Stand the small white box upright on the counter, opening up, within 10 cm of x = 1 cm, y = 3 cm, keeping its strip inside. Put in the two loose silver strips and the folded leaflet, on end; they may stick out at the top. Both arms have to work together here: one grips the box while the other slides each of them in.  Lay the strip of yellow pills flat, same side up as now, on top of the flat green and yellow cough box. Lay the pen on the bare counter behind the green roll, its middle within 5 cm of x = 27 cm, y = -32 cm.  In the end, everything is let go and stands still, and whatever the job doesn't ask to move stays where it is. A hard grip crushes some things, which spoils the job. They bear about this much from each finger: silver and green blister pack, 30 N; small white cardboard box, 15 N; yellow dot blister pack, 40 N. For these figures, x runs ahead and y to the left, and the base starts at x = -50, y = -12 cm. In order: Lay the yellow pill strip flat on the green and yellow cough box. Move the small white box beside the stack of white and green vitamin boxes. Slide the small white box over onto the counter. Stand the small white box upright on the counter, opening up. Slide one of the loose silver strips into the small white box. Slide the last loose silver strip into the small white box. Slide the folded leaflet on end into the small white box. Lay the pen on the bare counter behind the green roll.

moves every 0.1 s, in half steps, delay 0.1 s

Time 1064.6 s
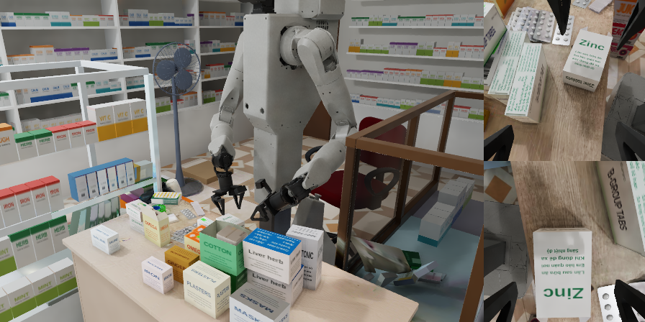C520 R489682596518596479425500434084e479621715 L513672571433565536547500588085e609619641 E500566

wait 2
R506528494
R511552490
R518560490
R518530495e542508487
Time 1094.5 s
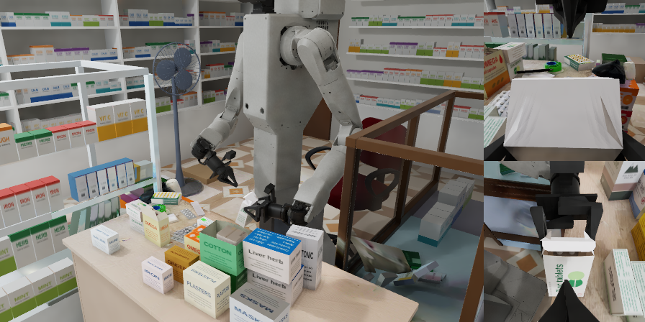C520 R495654597570557458448500414000e484623725 L506671589414506550550500587069e612617637 E500566

R508496491
R506498494
hold
hold
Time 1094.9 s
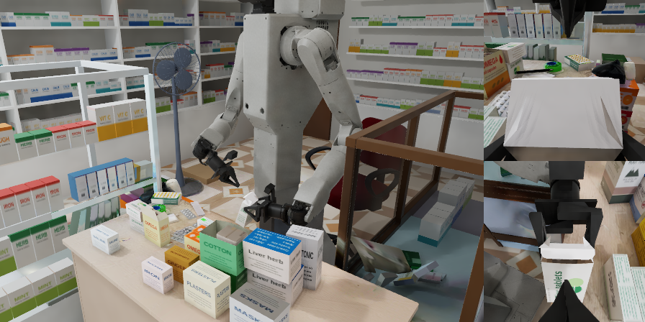C520 R497653596571557458449500414000e484623724 L506671589413506550550500587069e612617637 E500566

hold
R498496499
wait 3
R516516487
R532534473499502497500
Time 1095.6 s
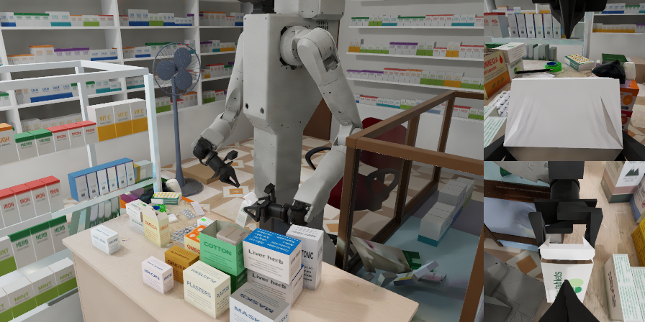C520 R497654595570557458448500414000e484623723 L506671589413506550550500587069e612617637 E500566

R541536470
R541524474
R534516481
R529510485
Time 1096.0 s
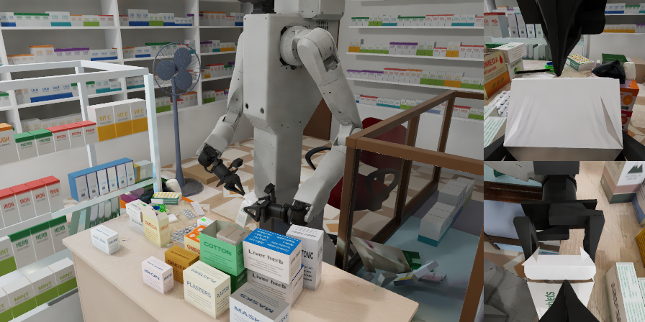C520 R503660590570557457448501415000e488624719 L506671589413506550550500587069e612617637 E500566

R525506488
R527502489
R529496488
R529496488
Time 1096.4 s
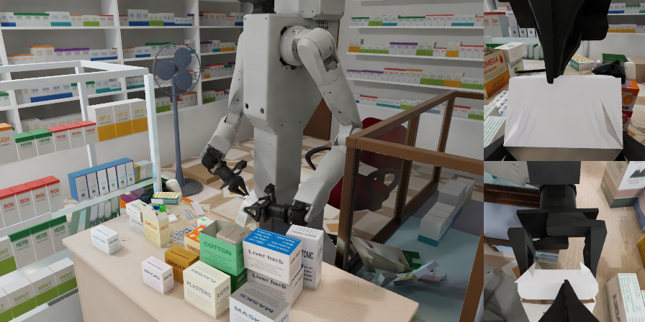C520 R507660586570556457448500415000e490624716 L506671589413506550550500587069e612617637 E500566

R528498490
R525500490
R522502493
R519502493
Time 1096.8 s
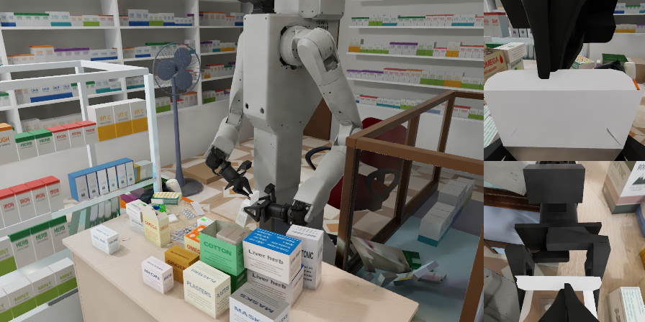C520 R511660584570556457448500415000e492625714 L506671589413506550550500587069e612617637 E500566

R510500499
R502498504
R480490516
R464484526
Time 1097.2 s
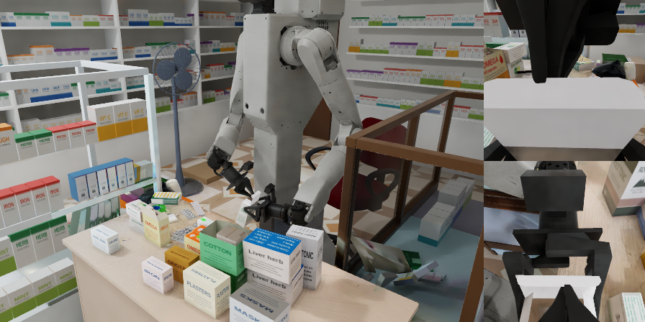C520 R513660584570556457448500415000e492625714 L506671589413506550550500587069e612617637 E500566

R469488522
R467490521
R475486520
R476482518
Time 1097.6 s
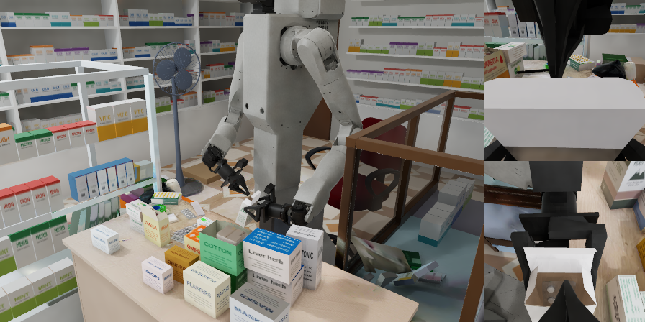C520 R507659588570557457448500415000e490624717 L506671589413506550550500587069e612617637 E500566

R477480514
R481484511
R483488511
R485490512
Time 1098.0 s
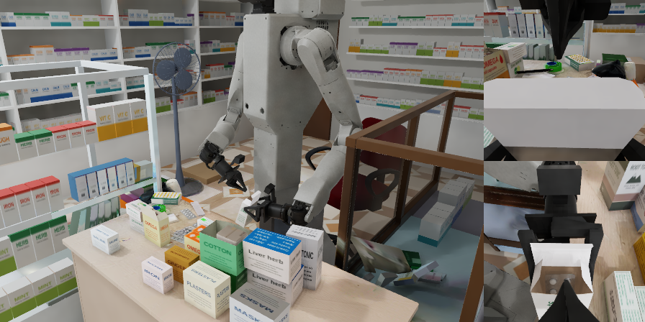C520 R503655590570557457448500415000e488624719 L506671589413506550550500587069e612617637 E500566

R486490510
R486488510
R487488508
R491492506
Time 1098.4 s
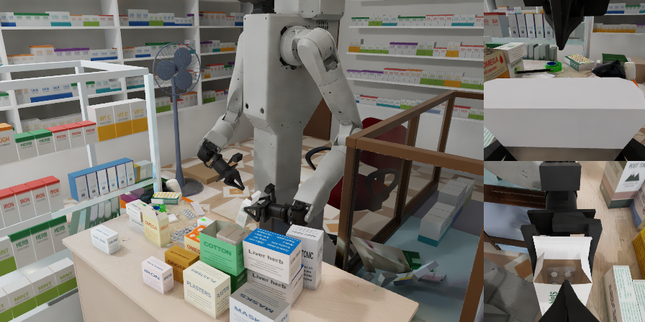C520 R501654591570557457448500415000e487624720 L506671589413506550550500587069e612617637 E500566

R495494504
R499496502
R499496502
R499496502
R499496502
R499496502
R498496503
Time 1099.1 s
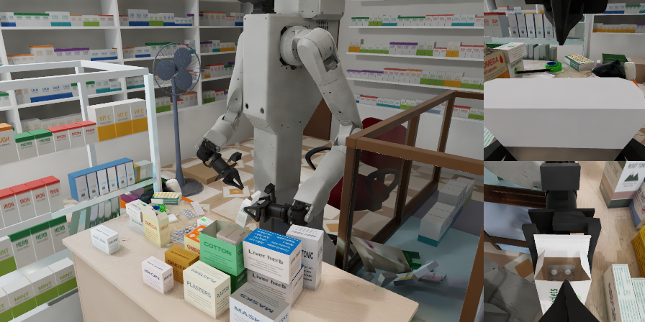C520 R501654592571556457448500415000e486623720 L506671589413506550550500587069e612617637 E500566

R497498501
hold
hold
hold
R477514502507502512540
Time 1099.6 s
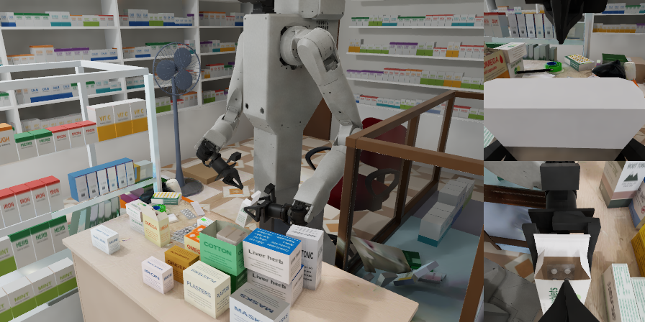C520 R501654592571556457448500415000e485623720 L506671589413506550550500587069e612617637 E500566

R456532502517504525540
R438542503521506533540
R438542500521504533531
R440542501521504533518
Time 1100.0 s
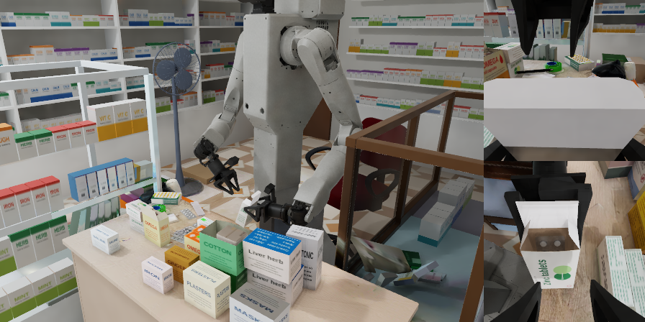C520 R491661592557573463445501417053e480622718 L506671589413506550550500587069e612617637 E500566

R440542501521504533508
R440540501521504533500
R440542501521504533500
R440542501521504533500
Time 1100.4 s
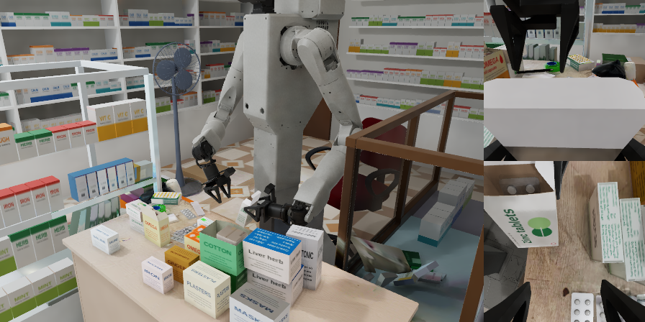C520 R481669592540587473443501418060e473619714 L506671589413506550550500587069e612617637 E500566

R441540499521504533500
R448538499517504528500
R460532495514502523500
R474528495511502517500
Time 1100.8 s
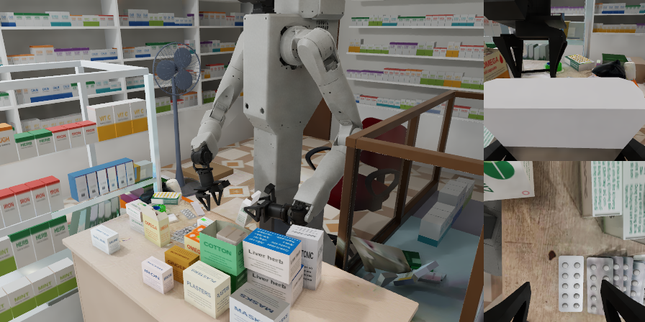C520 R469679594518597486440500420060e468617709 L506671589413506550550500587069e612617637 E500566

R487526498506502509500
R494524498
R496522499501500503500
R500520500
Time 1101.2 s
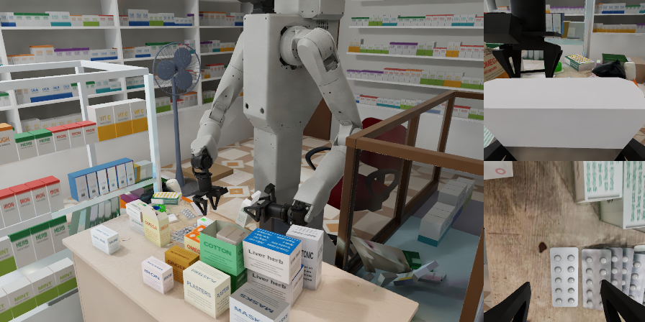C520 R466683594514598489439500421060e467616706 L506671589413506550550500587069e612617637 E500566

R501516498501498503500
R504516498
R503518499
R503516499501500503500
